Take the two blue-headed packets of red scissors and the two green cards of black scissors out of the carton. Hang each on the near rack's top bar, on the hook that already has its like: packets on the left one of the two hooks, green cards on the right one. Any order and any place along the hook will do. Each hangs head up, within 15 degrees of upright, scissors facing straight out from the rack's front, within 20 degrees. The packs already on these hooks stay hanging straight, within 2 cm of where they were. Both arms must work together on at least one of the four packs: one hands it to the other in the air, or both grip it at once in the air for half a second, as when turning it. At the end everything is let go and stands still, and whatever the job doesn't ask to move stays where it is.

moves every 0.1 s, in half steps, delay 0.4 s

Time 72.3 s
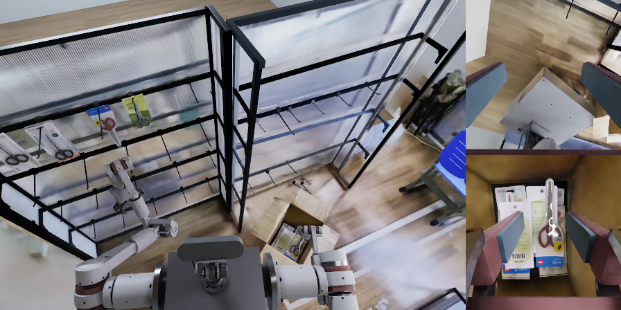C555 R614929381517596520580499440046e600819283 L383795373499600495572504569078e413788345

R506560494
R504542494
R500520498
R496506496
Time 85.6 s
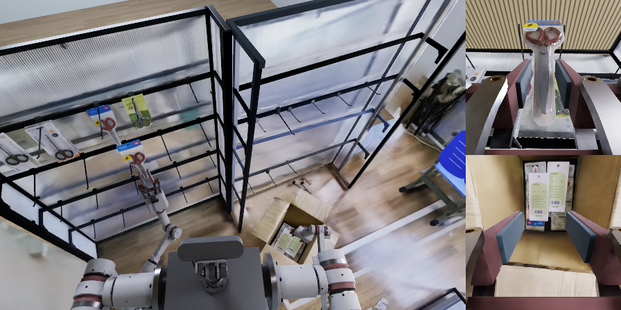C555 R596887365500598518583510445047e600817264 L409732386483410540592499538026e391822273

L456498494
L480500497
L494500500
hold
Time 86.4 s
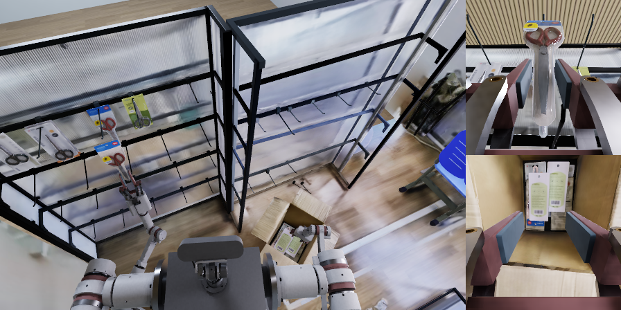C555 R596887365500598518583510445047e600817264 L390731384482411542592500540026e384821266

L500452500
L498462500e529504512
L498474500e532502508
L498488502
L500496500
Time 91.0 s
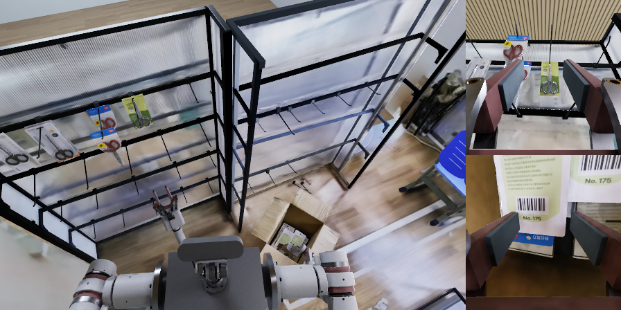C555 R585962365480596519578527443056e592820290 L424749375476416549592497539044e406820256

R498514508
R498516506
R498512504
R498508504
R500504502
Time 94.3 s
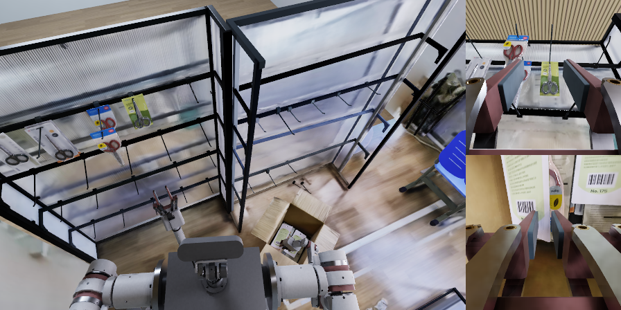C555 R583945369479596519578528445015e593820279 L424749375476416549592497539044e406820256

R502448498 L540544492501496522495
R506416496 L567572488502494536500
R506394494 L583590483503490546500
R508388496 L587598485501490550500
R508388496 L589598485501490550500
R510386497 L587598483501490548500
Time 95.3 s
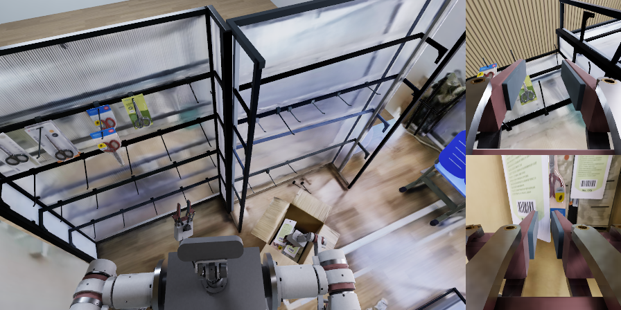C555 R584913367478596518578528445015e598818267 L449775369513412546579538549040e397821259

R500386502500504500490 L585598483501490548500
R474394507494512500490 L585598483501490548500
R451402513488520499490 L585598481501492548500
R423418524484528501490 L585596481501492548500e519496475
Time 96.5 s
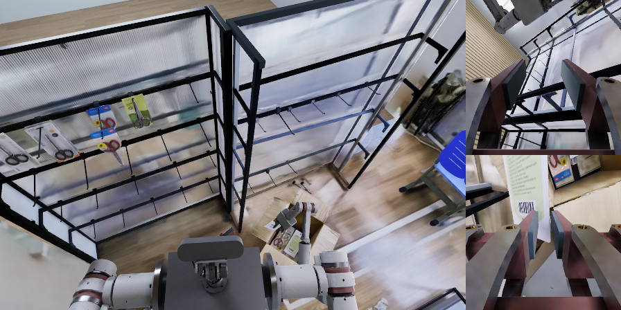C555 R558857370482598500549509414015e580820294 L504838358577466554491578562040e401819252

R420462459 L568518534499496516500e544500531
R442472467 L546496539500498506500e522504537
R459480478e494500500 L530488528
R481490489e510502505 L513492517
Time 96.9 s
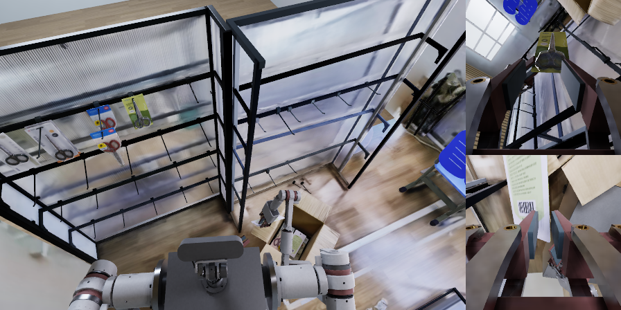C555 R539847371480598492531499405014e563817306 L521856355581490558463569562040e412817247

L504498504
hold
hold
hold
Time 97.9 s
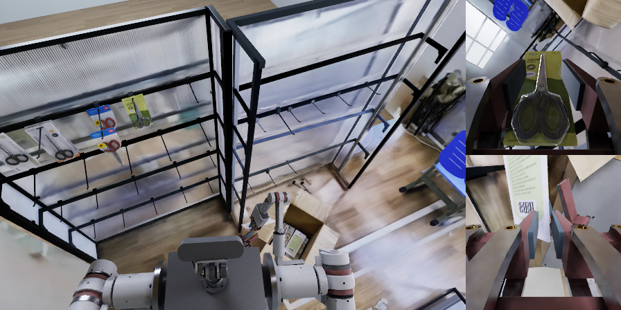C555 R526840364479597491531498405014e556816304 L533858363580498560456567560040e420817254

L506494508e489506513
hold
hold
hold
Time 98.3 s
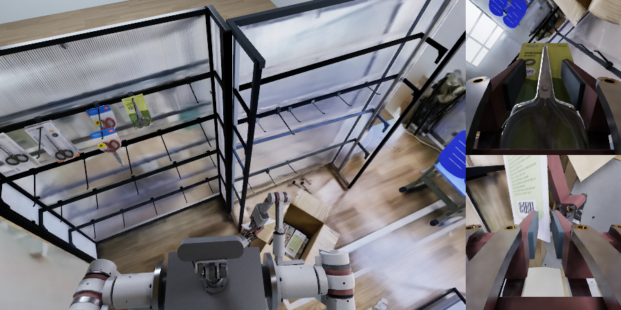C555 R526840364479597491531498405014e556816304 L541853372579500562456570556040e426816260

L498500500500500500460
L498502500500500500460
L498502498500500500472
L498502500500500502483
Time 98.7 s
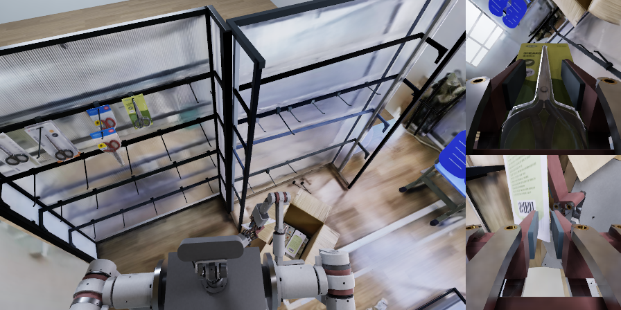C555 R526840364479597491531498405014e556816304 L541853373579500561456570556040e425817262

L500502500500500500483
L500500500502500500483
Le492504504
Le490504503
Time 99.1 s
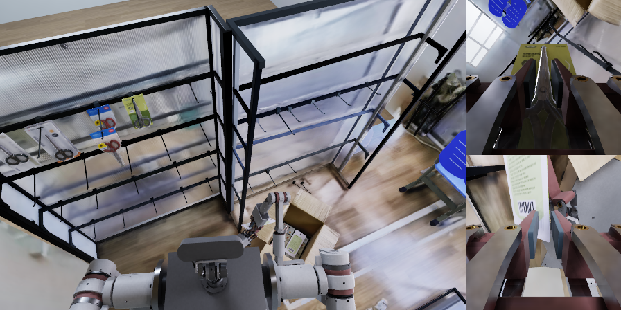C555 R525840364479597492531498405014e556816304 L541853373579501561456570556017e425817262

hold
hold
hold
R504480502500500500526
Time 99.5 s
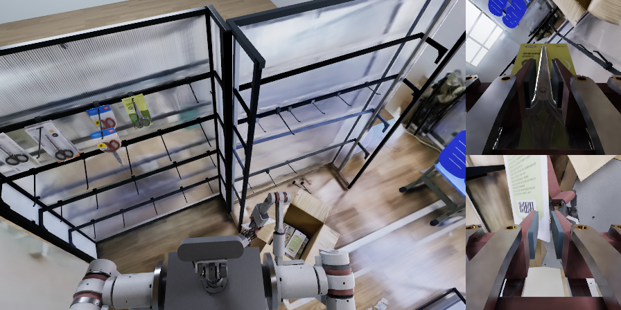C555 R525840364479597491531498405014e556816304 L541853373579500562456570556017e424817262

R508460504500500500526
R539448514500500500522
R567444520500500500506e546492565
R599480526504496498500e580504541 L470498490
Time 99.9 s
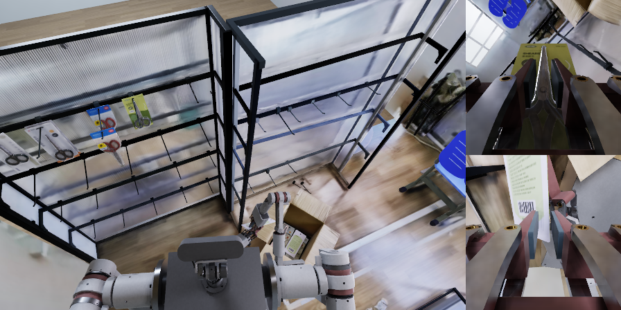C555 R526840364479597491531498405015e556815306 L541853373579500561456570557017e424817262

R621520525506492496500 L443496483
R614562508508484492500 L408498471e402516464
R598590498513474489500 L384494465e380512457
R593602489515470487500 L382474469499504488490
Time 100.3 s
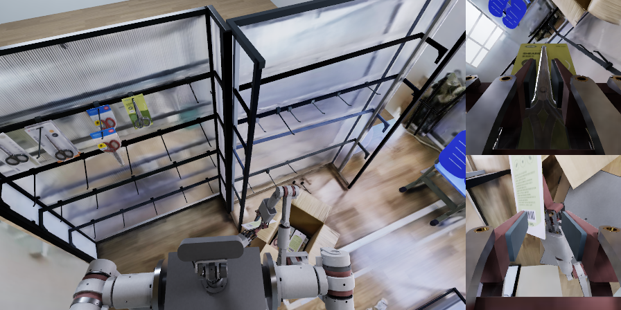C555 R536830367479597491532498405038e562815313 L540853373579500561456570557017e422817262

R591602487515470487500 L387452480499506478490
R591602485513472487500 L402426498502508468490
R591602485513472487500 L419404511500510458490
R591604485513470489500 L427396518501512454490
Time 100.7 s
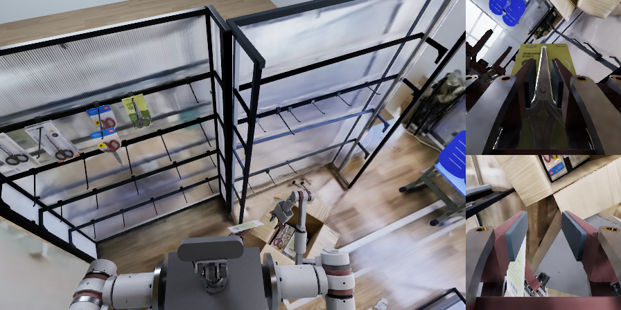C555 R558843370486599498547505412038e582818306 L520851367579499561457571556017e403820256

R591604485511470489500 L429394520503512454490
R583594485511474489500 L429396520503512454490
R575584486511476489500 L431394520501512454490
R555564487506482492500 L431394522501512454490
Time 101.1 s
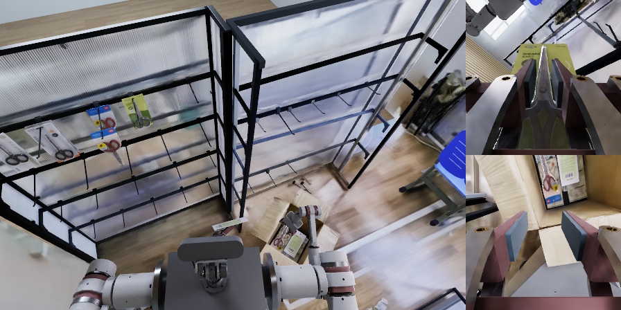C555 R576864369494599508566510426038e600819285 L500834367579477556482579558017e384820258

R539544488504488494500 L429396520503512454490
R518520495502494498500 L431394520503512454490e513504523
R506506496 L431394520501512452490e523504517
L429394522501512452490
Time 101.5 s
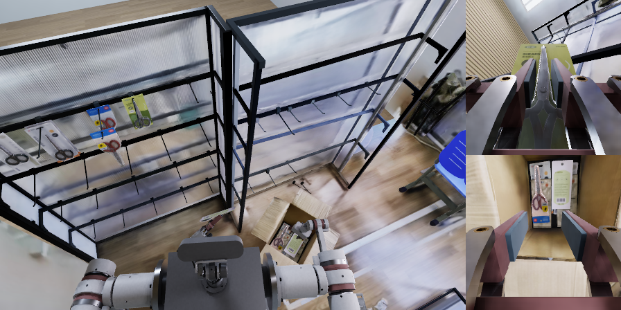C555 R592883367499599517580510441038e612815270 L485810371571449549517579559017e377820267

L429392522501512452490
L429390520501512452490
L429392518501512452490
L429392520503510452490e550506507
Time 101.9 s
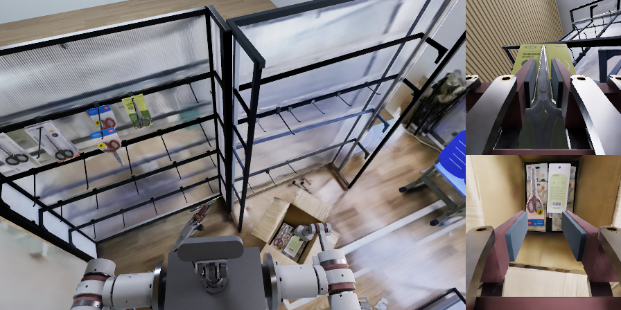C555 R596887367500598518583510445038e615814267 L469788375553426542549567556017e379821272

L429392520501510452490e560506503
L427392520501510452490
L427392518501512452490
L433390520502510458490
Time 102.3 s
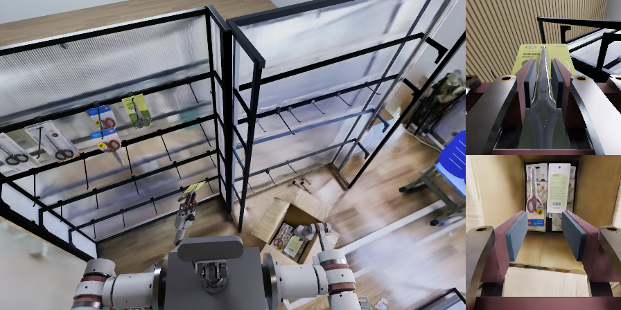C555 R596887367500598518583510445038e615814267 L456768379530413539572548551017e382821276

L435390522502510462490e561498517
L440388531501506474490e551496527
L444386535501502484490
L452394535502502492490
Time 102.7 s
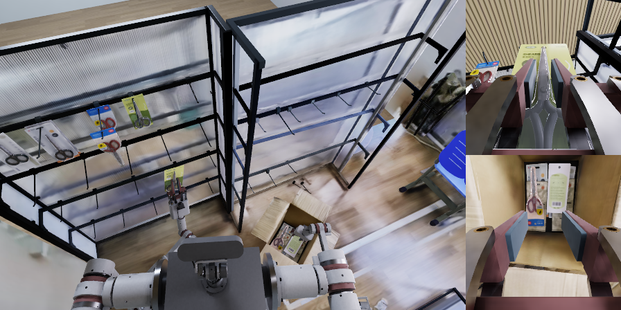C555 R596887367500598518583510445038e615814267 L438742384497407537589515544017e395822279

L460404534
L471430524
L481450515
L492476508
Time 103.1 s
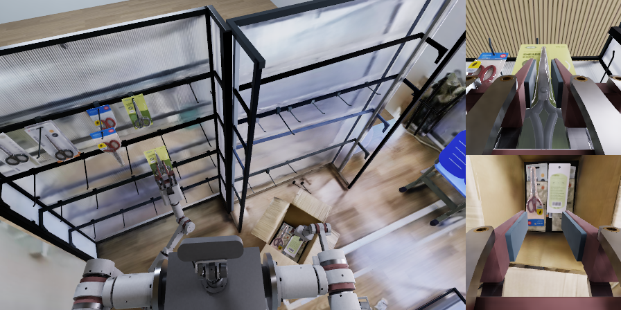C555 R596887367500598518583510445038e615814267 L428721390484409538592501540017e403821284

L496492502
hold
hold
hold
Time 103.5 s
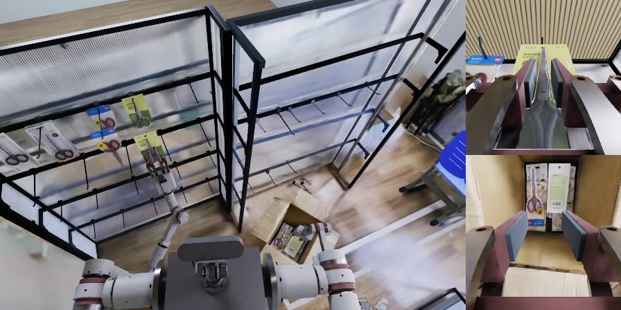C555 R596887367500598518583510445038e615814267 L422706396484408537592499539017e406820293

L500482494
L501464488500498500490
L497454490
L498450498e502494528
L498460500e492494530
L500470500
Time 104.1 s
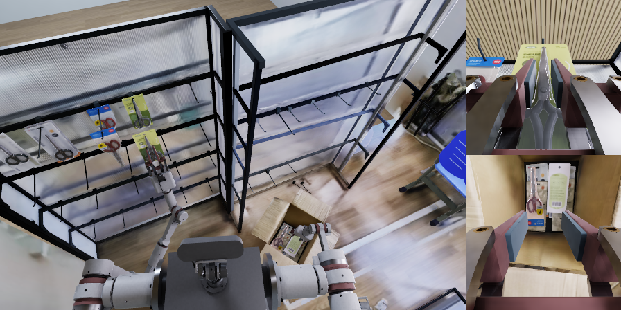C555 R596887367500598518583510445038e615813267 L421703396483409537592499540017e407819294

L498486500
hold
hold
hold
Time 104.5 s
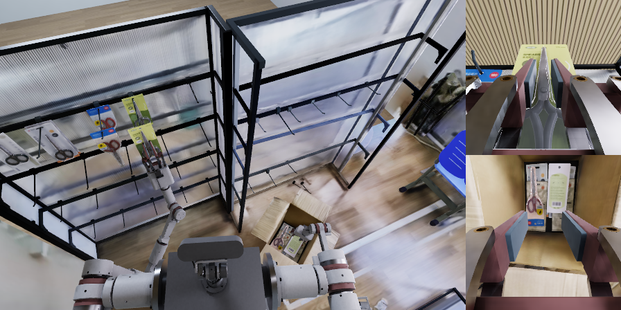C555 R596887367500598518583510445038e615813267 L421694395483409537591499540017e408818298

hold
L500504504502500502490
L497508510504500502490
L497510514
L495512514e469498516
L495512514e467498514
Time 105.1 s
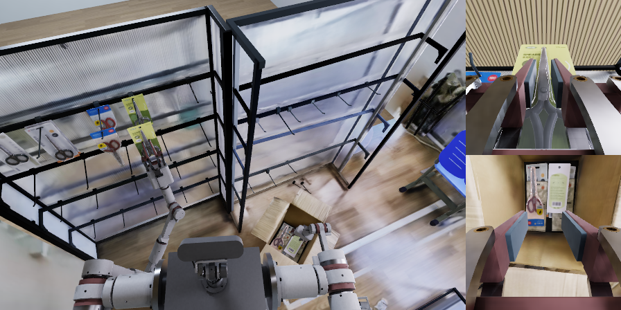C555 R596887367500598518583510445038e615813267 L421693395483408536592499540017e409818298

L497510512
L497508510
L498506508
L498502504
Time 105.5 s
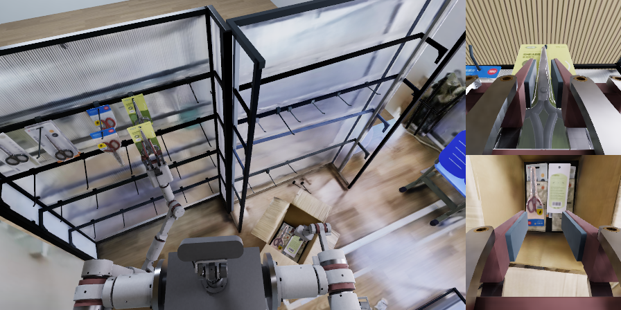C555 R596887367500598518583510445038e615813267 L420695397483408535591499540017e404818301

L500500500
hold
Le492500504
L495504510
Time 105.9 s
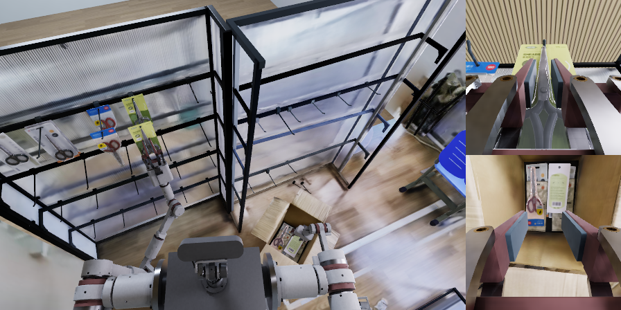C555 R596887367500598518583510445038e615813267 L419696399484408535591499540017e401817303

L491508520
L486508531
L484506539e493492524
L486502531
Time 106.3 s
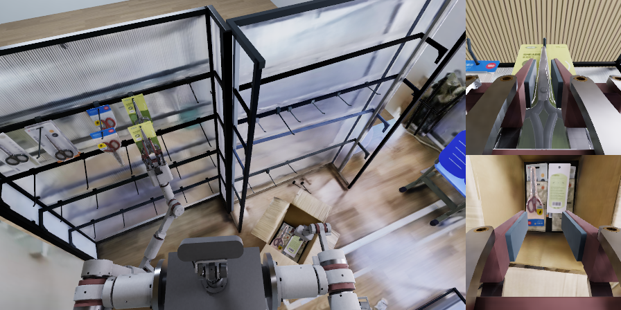C555 R596887367500598518583510445038e615813267 L419697400484408535591499540017e401817303

L491502522
L495500510
hold
hold
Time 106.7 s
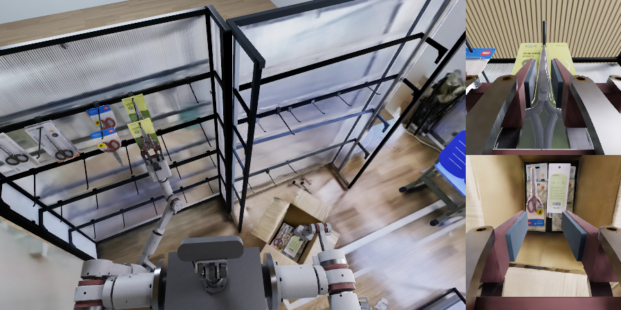C555 R596887367500598518583510445038e615813267 L417698405484408535592499540017e399816307

hold
R502534498498502498538 L500500500498500500524
R504568498496502498538 L500500500498500500524
R502606498494502498527 L505514486500500500520
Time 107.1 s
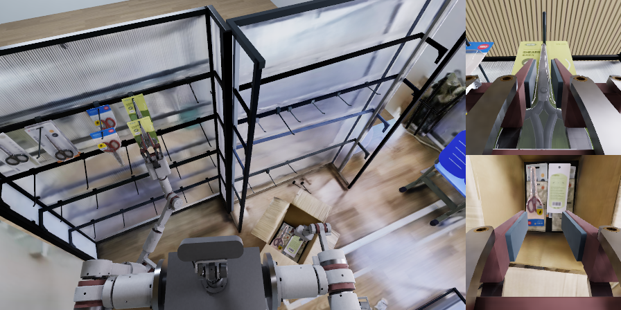C555 R596887367500598518583510445038e615814267 L416698408484408535592499540017e398815309

R506634498494504498510 L511526475500500500505
R504644496492504498500 L520550457
R506642496492504498500 L523568441
R506634498494502498500 L522594435
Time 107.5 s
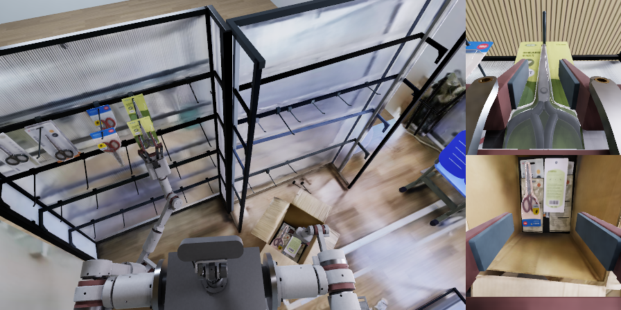C555 R597898366502599516582508443071e613814268 L416699408484408535592499540037e398816308

R510630499496502498500 L516612431
R512622499 L514620433
R512616499 L514618433e495510406
R512604499 L513608439e507506414
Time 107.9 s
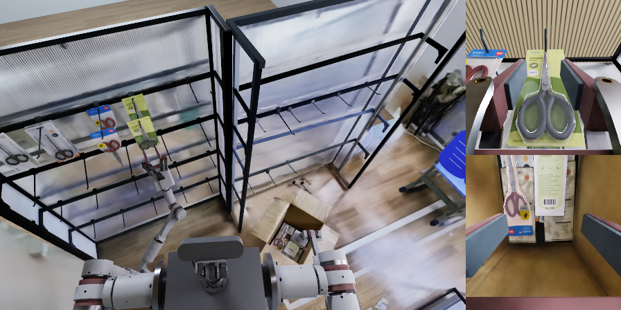C555 R599927366504599511581503441076e607817275 L419710397483408534591498541039e396819297

R510592501 L511600445
R508568500 L508574460
R504546500 L507552474
R502522502 L503524488
